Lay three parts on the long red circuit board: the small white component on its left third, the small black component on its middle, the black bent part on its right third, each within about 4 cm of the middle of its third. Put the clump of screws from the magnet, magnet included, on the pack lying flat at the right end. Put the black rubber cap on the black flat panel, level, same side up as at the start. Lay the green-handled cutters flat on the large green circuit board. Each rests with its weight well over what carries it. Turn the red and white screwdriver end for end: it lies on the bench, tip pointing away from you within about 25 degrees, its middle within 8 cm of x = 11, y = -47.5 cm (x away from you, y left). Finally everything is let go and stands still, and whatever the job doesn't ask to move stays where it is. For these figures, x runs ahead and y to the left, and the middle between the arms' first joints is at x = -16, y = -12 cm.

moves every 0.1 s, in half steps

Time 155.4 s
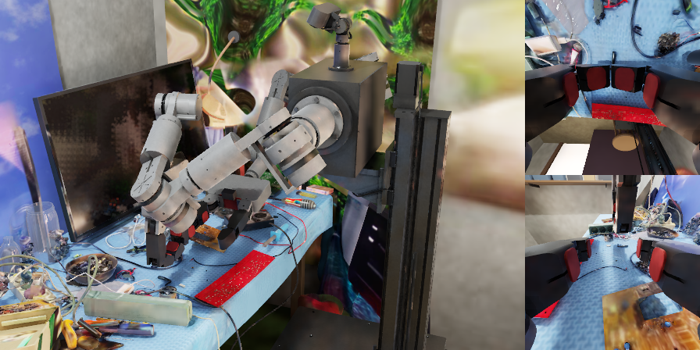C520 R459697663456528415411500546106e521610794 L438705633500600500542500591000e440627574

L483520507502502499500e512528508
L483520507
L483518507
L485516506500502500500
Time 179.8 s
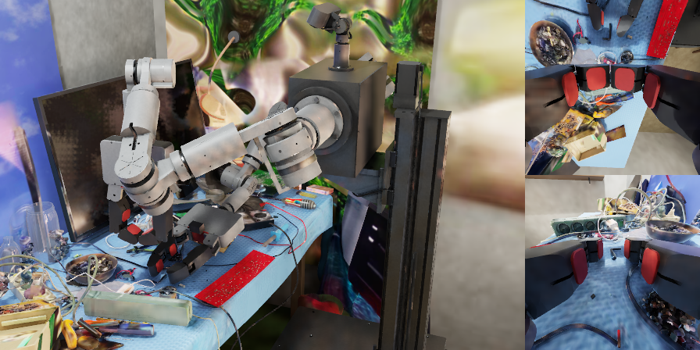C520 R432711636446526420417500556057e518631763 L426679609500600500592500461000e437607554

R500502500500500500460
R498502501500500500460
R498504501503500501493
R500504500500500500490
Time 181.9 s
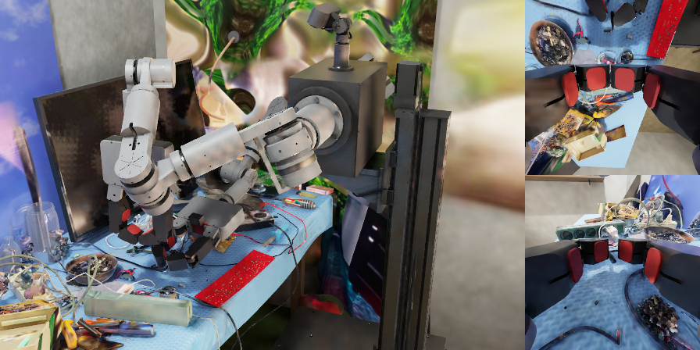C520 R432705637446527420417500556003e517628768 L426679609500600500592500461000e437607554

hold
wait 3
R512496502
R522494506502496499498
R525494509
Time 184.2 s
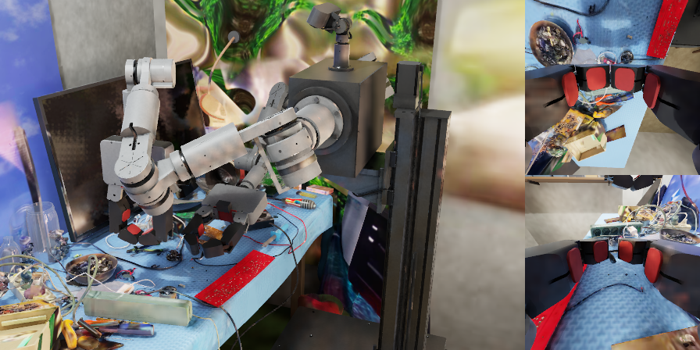C520 R457699645458528414410499544003e519619785 L426679609500600500592500461000e437607554

R525496509500496500498
R525496509500496500498
R527496508500496500498
R527496508500494500498
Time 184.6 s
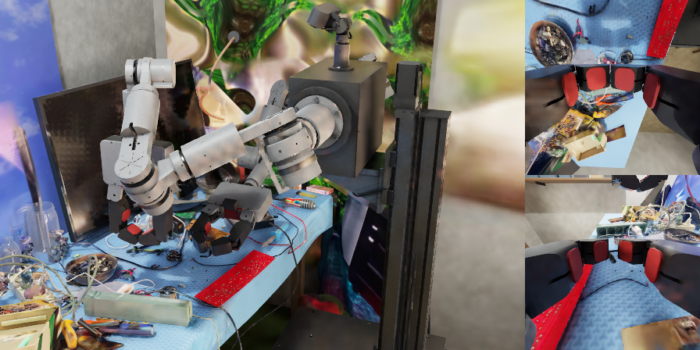C520 R463699647460528413409500541003e520617788 L426679609500600500592500461000e437607554

R525496509
R525498509500496500498
R525500509500496500498
R528502510500494500498
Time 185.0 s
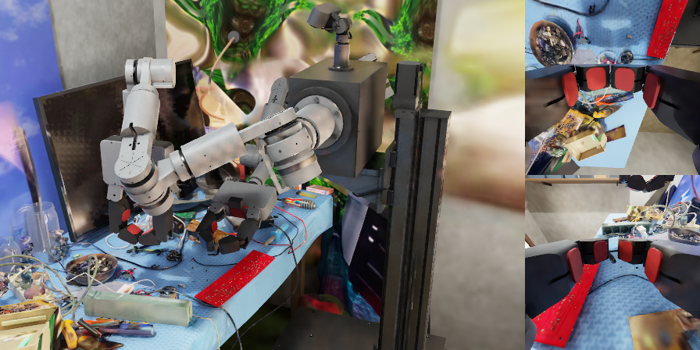C520 R467699648463528412408500539003e520616790 L426679609500600500592500461000e437607554

R527502508
R525502509500496500498
R527502508500496500498e500488504
R527502508500496500498
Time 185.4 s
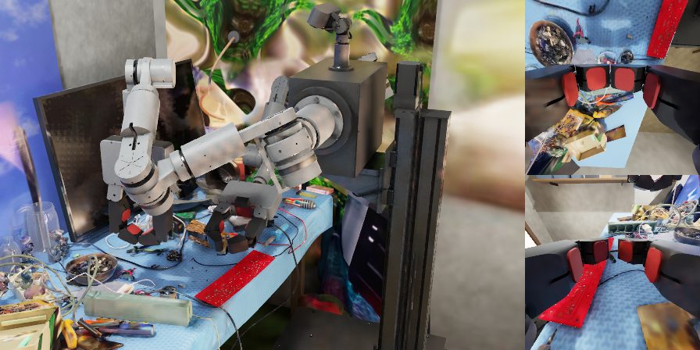C520 R474699650466529410406500535003e521614792 L426679609500600500592500461000e437607554

R525500507500496500498
R525502509500494500498
R527502508
R527502508500496500498
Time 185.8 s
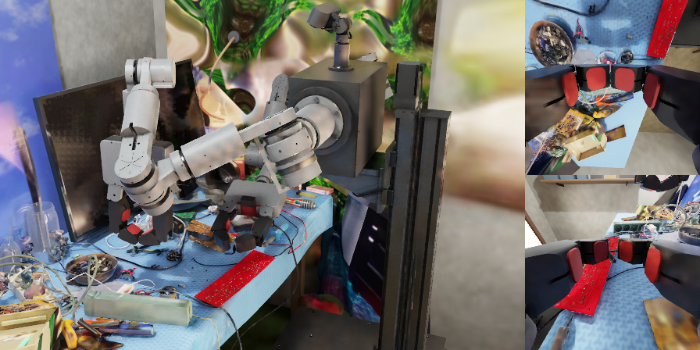C520 R479700652469528409405500532003e521613793 L426679609500600500592500461000e437607554

R526502511502496499498
R527502508500496500498
R527502508500494500498
R523502508
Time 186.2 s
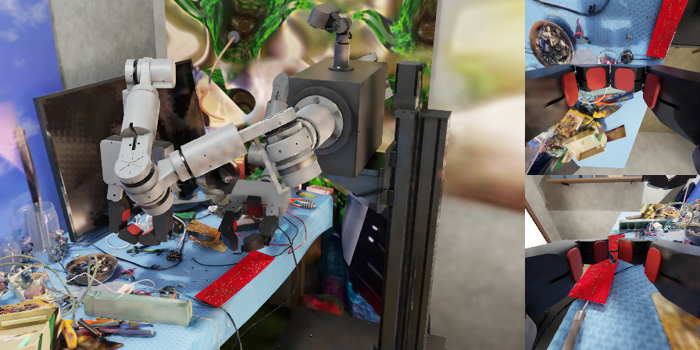C520 R484700654472529408404500529003e522613794 L426679609500600500592500461000e437607554

R523504508500496500498
R520504507
R519506505500496500498
R516506507
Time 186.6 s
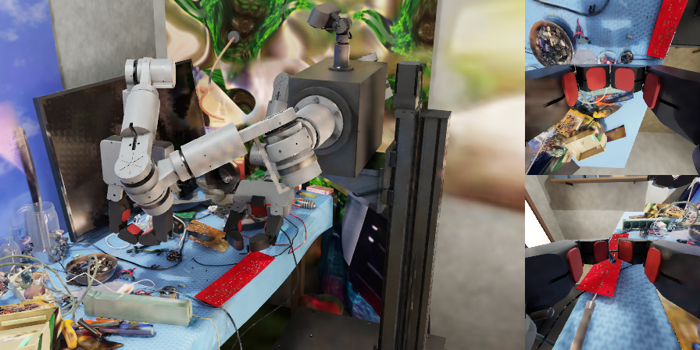C520 R489701655475529408404500526003e523612795 L426679609500600500592500461000e437607554

R517504504
R513504505500498500498
R508502503
R505504502
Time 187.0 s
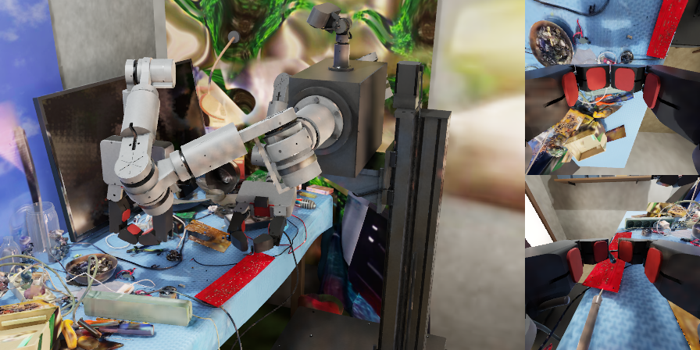C520 R492702656476529407403500525003e523613796 L426679609500600500592500461000e437607554

R507506501500498500498
R507506501
R507506501
R505506502
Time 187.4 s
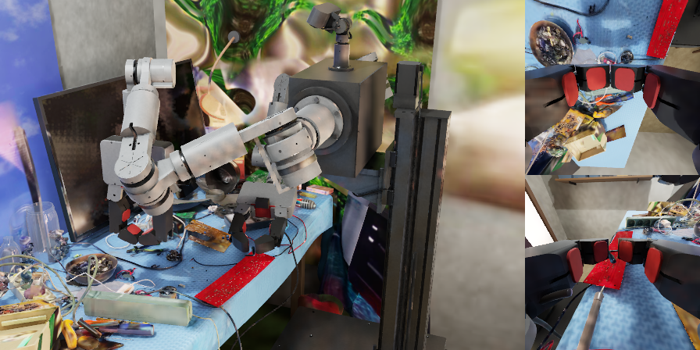C520 R493703656477529407403500524003e523614796 L426679609500600500592500461000e437607554

R504506500
R503504501
R503504501
R502504499
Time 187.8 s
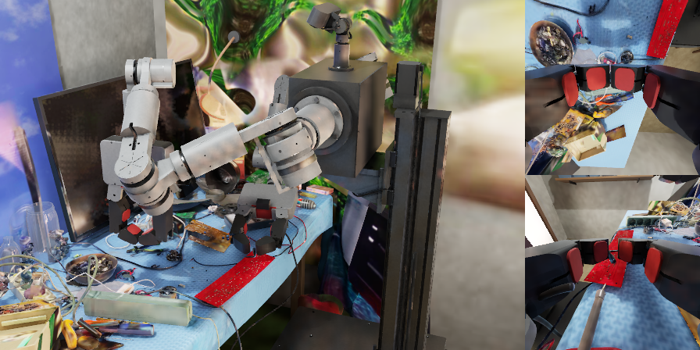C520 R493705656477529407403500524003e523615796 L426679609500600500592500461000e437607554

R502504499
R500504500
R502504499
R503504501
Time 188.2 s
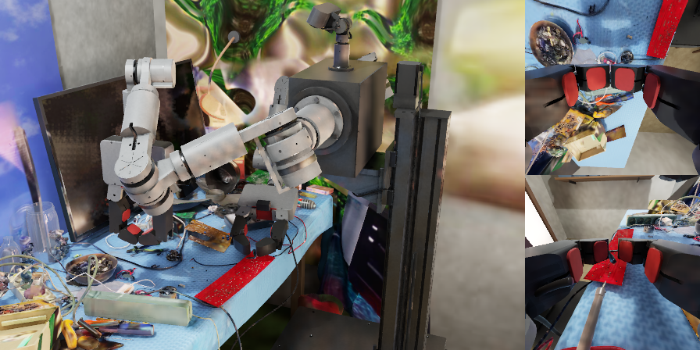C520 R493706657476529407403500525003e524615796 L426679609500600500592500461000e437607554

R503504501
R500504500e494498491
R500504500e494498491
R499502498
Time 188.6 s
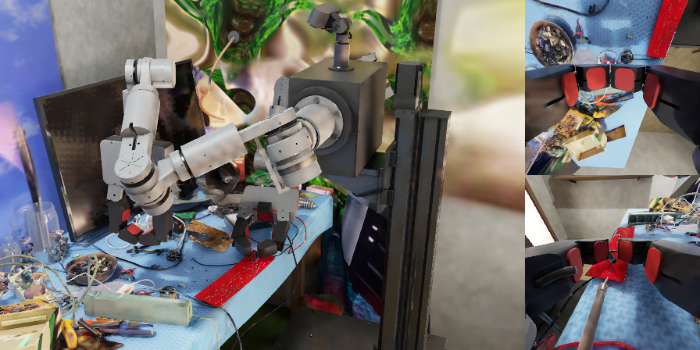C520 R494707657477530407403500524003e523616795 L426679609500600500592500461000e437607554

R500502500
R500504500
R500504500
hold
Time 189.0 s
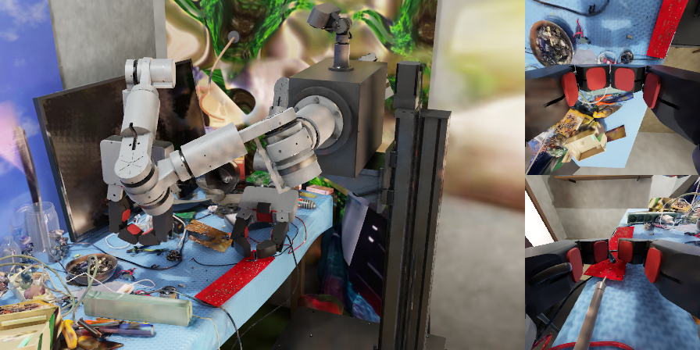C520 R494708657477530407403500525003e523616795 L426679609500600500592500461000e437607554

hold
hold
hold
R500500500500498500540
R500500500500498500540
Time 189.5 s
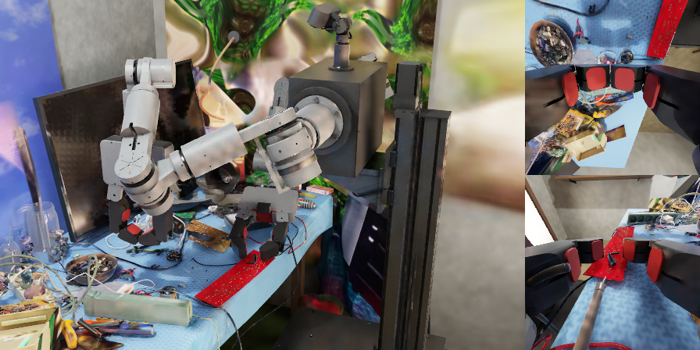C520 R494708657477529407403500524037e523616794 L426679609500600500592500461000e437607554

R499500498500500500540
R500500500500500500540
R500500500500500500540
R500500500500500500527
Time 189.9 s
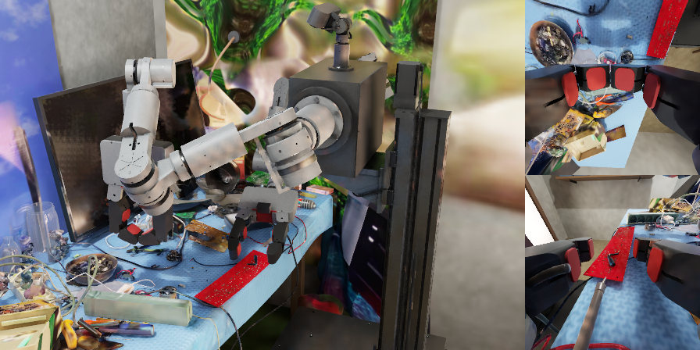C520 R494708657477529407403500524101e523616794 L426679609500600500592500461000e437607554

R500500500500500500516
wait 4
R500498500
R500496500
R500494500 L507508501499492498500
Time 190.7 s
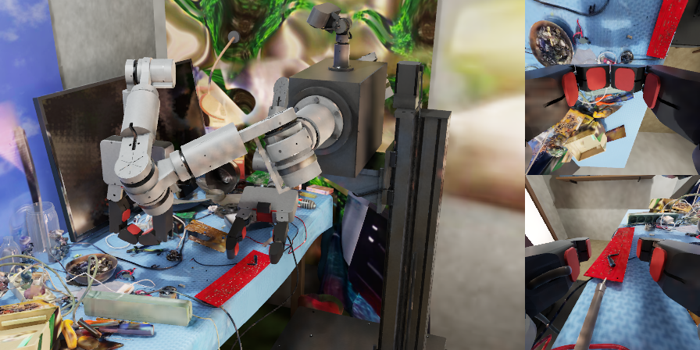C520 R494707657477529407403500524106e523616794 L427679609500600500593500463000e437608554

R500496500 L517516504497484499500
R500496500 L520518507497482499500
R500496500 L520520507499484498500
L517516504500488500500
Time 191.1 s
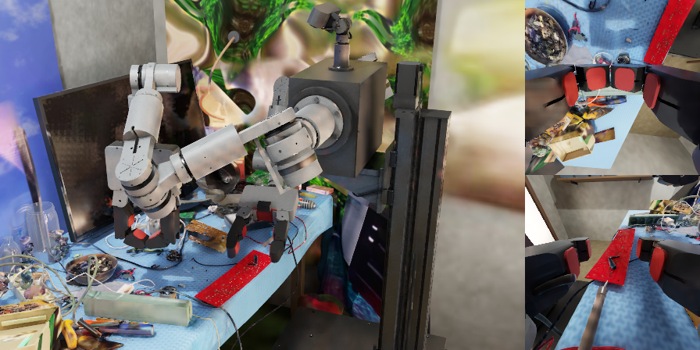C520 R494706656478529407403500523106e523615794 L431683610502600499596498474000e437610555

R500494500 L519516503500488500500
R500492500 L519516505499484498500
R498490501 L522518506499482498500
R498492501 L522518506499484498500
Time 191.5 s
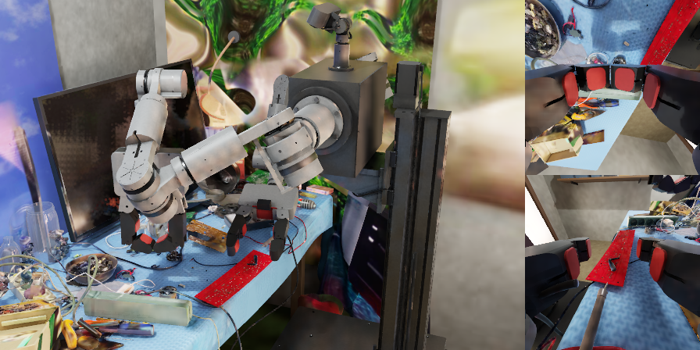C520 R494705656478529407403500523106e523614795 L435686610502600499599497485000e437612555

R500494500 L517514506499488498500
R500492500 L517514506497486499500
R498490501 L522516506497482499500
R498490501500502500500 L522516506497482499500e500504504
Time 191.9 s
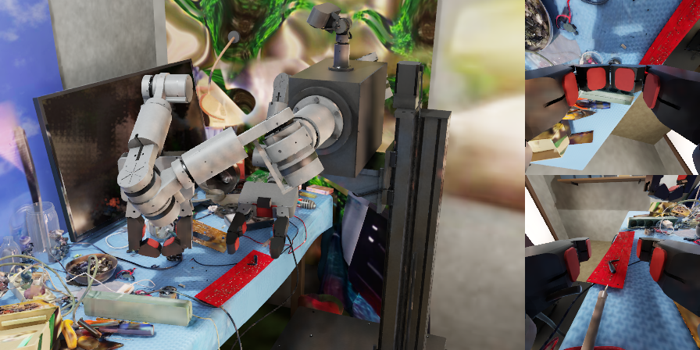C520 R494703657477529407403500523106e523613795 L439689612504600498600496497000e437614556

R498492501 L521514504497484497500
R498494501 L512510504499490498500
R496492500498502501500 L512508504499490498500
R494490500 L517510504497486499500
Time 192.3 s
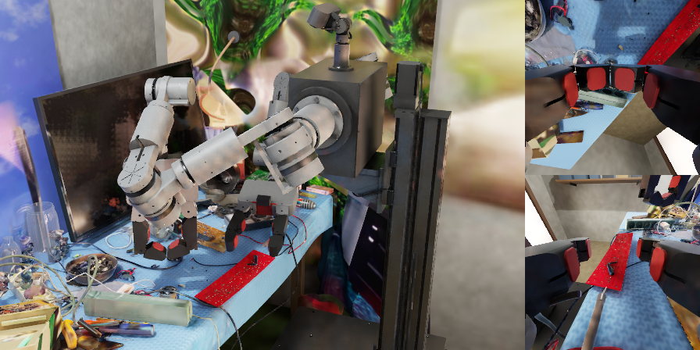C520 R493701657476529407403499525106e523612796 L442691612505600497600495505000e437614557

R494490502 L517510506497486499500
R496490500 L515510505497488499500
R496492500500502500500 L512508504497490499500
R496492500 L512508504499490498500
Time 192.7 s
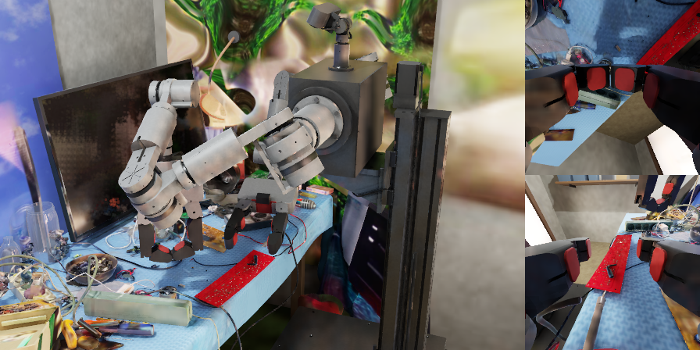C520 R493699657475528407403500525106e523611797 L445693614506600495599495515000e437616560

R498494501 L507504501
R496494500 L507504501499496498500e502510510
R494494500 L507504501497494499500e502512514
R494492500500502500500 L508504503497494499500
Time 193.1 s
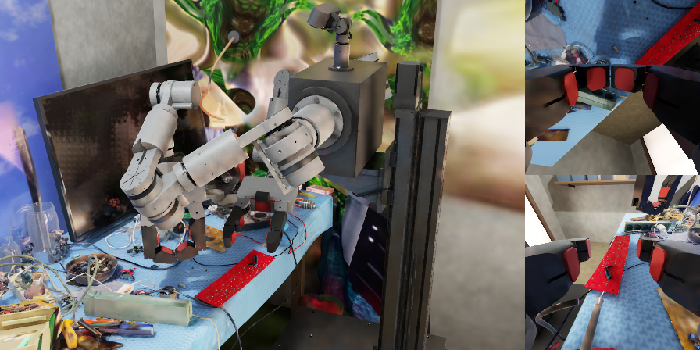C520 R492698657475528407403500526106e523610797 L447694614507600495598494519000e437618561

R494492500 L507504501499494498500
R494494500 L507504501500494500500
R494494500 L505504502
R496494500498502501500 L505502502497496499500
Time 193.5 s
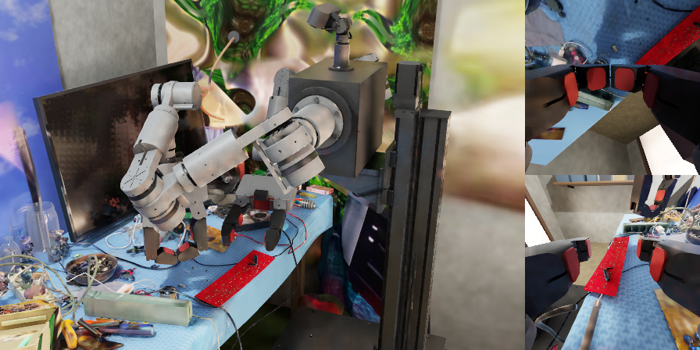C520 R491697657474528407404499527106e523609797 L448695614508600495597494523000e437618561

R496496500 L504502500
R496496502 L504502500500496500500
R498496501 L504502500
R497496499 L504502500500498500500
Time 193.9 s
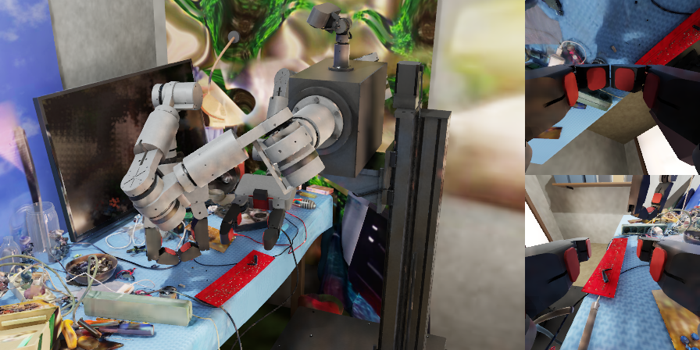C520 R490696657473527408404499527106e523609798 L449695615508600495596494526000e437618562

R496496500 L504502500499496498500
R496496502 L503502503
R498496501 L503502503
R497496499 L504502500498496501500
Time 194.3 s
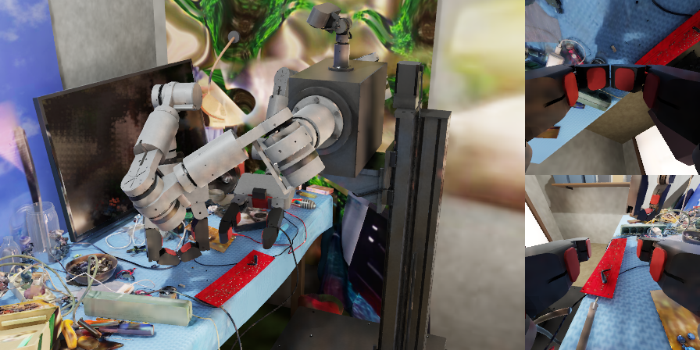C520 R489695657473527408404499528106e523608798 L449696615509599494596493528000e437619562

R497496499 L504502500
R496496500 L504502500
R496496502500502500500 L504502500499498498500
hold
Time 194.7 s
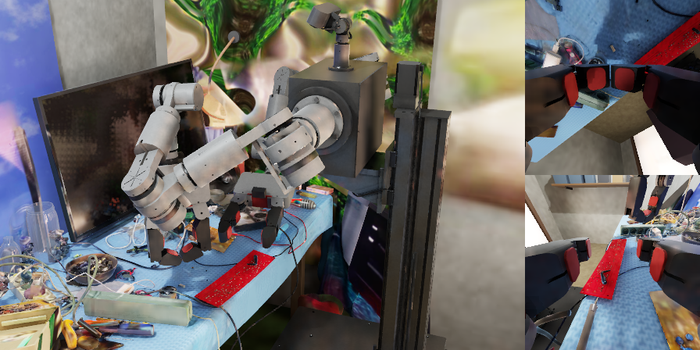C520 R489694657473527408404499528106e523608798 L450696615509599494595493529000e437619563

hold
hold
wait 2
L497510510501498502500
L496518517502498504500
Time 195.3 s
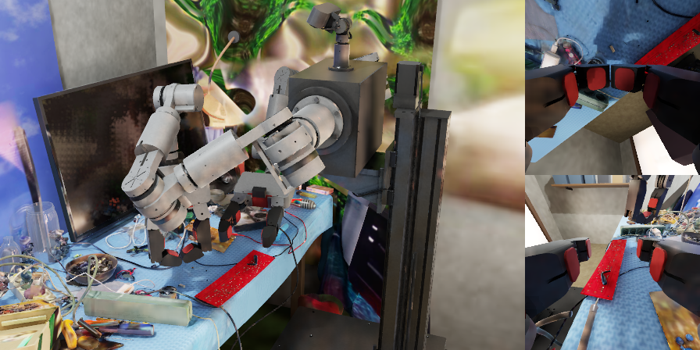C520 R489694657473527408404499528106e523608798 L450697616509599494595494530000e437620564

L495520519504500505500
L493520520
L495514515
L495514515502500504500e509526516
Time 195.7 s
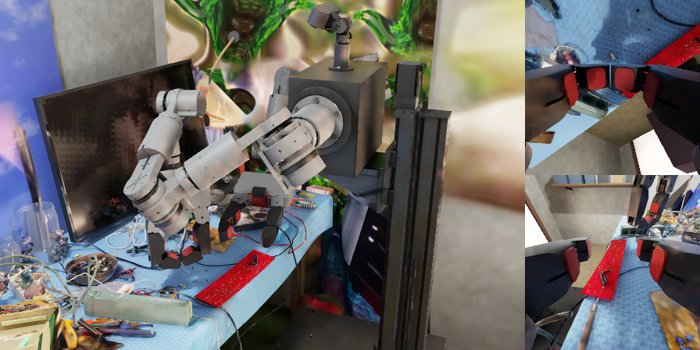C520 R489694657473527408404499528106e523608798 L449701620506600496595495531000e438622565

L496518517e511532517
L497522519502500504500
L495522519504500505500
L495516513
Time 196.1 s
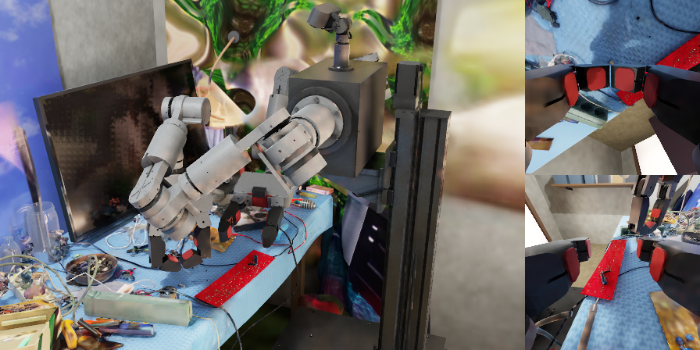C520 R489694657473527408404499528106e523608798 L448705624504600498595497530000e440628568

L497518510e511526511
L499522507e513532512
L499524507501500502500
L498522505
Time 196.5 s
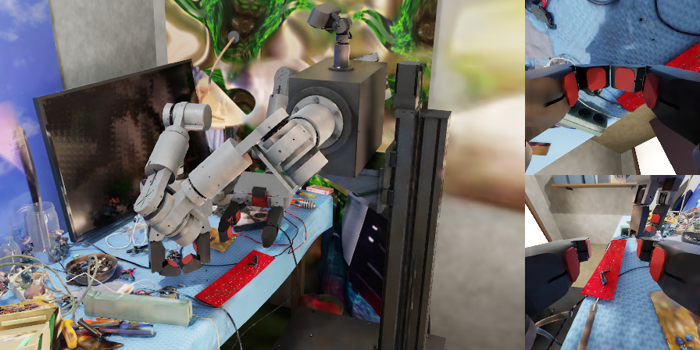C520 R489694657473527408404499528106e523608798 L448710625503600498595498531000e442633569

L499518503
L499516503
L498516501e513526505
L498514501e514528507
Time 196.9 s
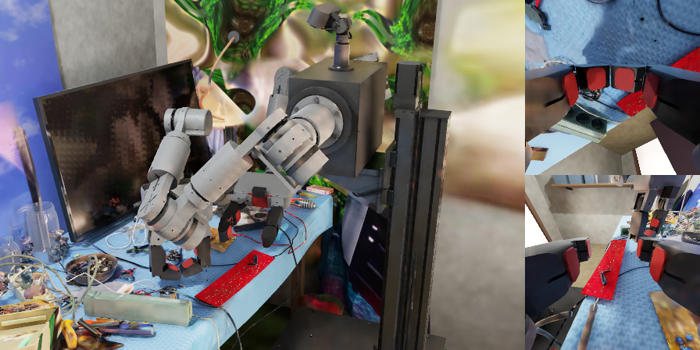C520 R489694657473527408404499528106e523608798 L448713626503600498595498530000e444636569

L500514500
L500512500
L500508500
L500508500
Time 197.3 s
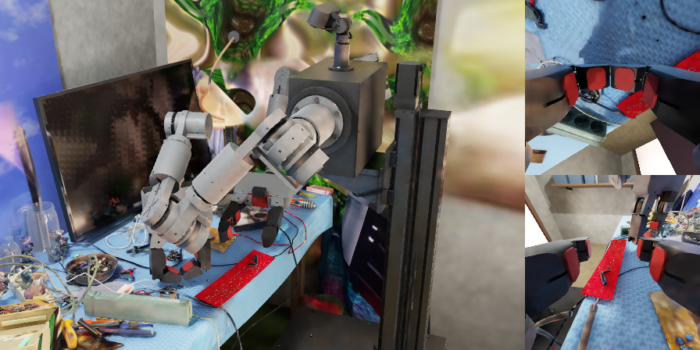C520 R489694657473527408404499528106e523608798 L448715626503600498595498530000e445638569

L500508500e510516504
L500508500e511518506
L502508499
L500506500
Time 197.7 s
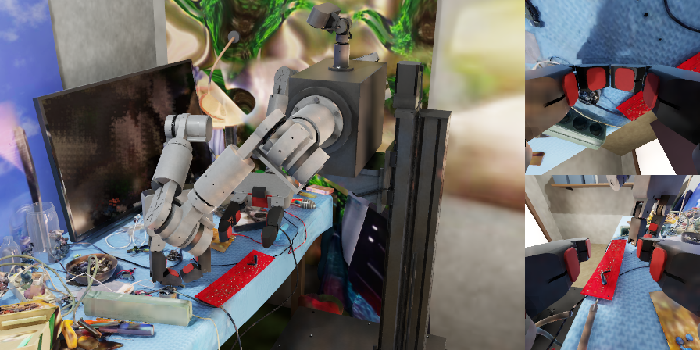C520 R489694657473527408404499528106e523608798 L448717626503600498595498531000e446640569

L500504500
L500504500
L500506500
L500506500
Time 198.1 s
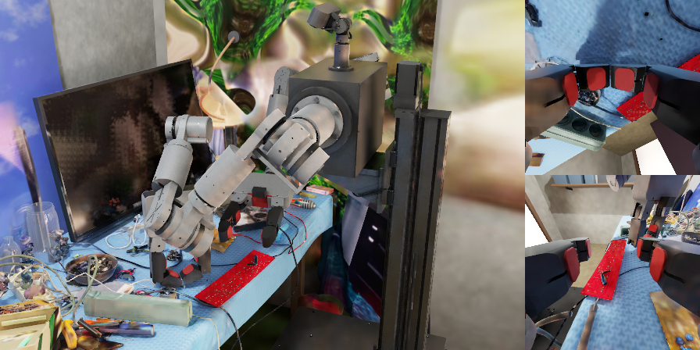C520 R489694657473527408404499528106e523608798 L448718626503600498595498530000e447641569

L500506500
L500504500
L500504500e509512505
L500504500e509514505
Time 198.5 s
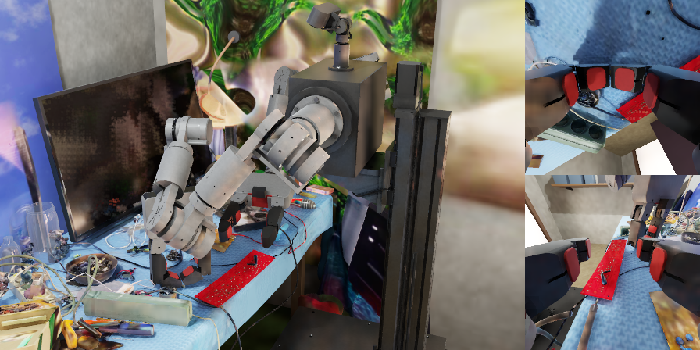C520 R489694657473527408404499528106e523608798 L448719626503600498595498530000e447642569

L499504498
L500504500
L500506500
L500506500
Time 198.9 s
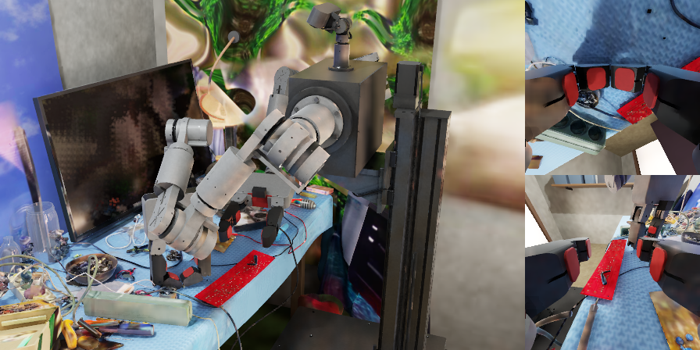C520 R489694657473527408404499528106e523608798 L448719626503600498595498530000e448643570

hold
hold
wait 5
L498500505500516500500
L494500511500532500500
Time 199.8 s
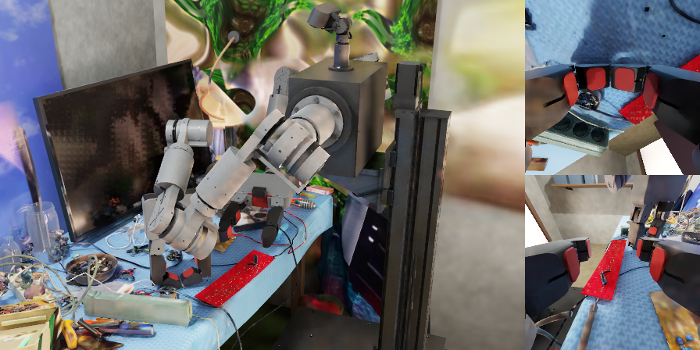C520 R489694657473527408404499528106e523608798 L448720626503600498597498523000e448643570

L495500513502538499500
L495500513502538499500
L495500513502540499500e503504514
L495500513502540499500e507508517
